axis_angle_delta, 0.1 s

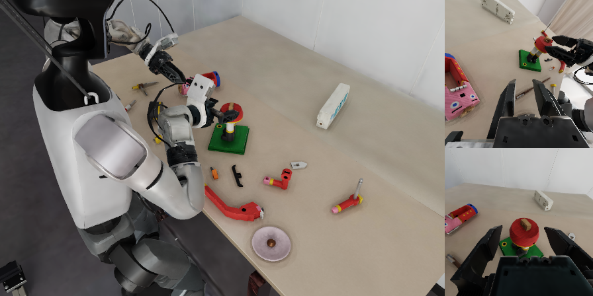R 320 20 118, 94 18 -30, 21 -97 7, 75. L 294 202 114, 43 -75 -51, -68 -63 37, 28. Camera -66 -547 624, 40 61 -69, 83 -56 0

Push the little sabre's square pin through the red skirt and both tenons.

right position: -0.1 0.0 0.7; rotation: -0.20 -0.53 0.82 7.8; gripper: 7.6
left position: -1.6 2.7 -0.8; rotation: 0.58 -0.22 0.79 6.8; gripper: 2.7
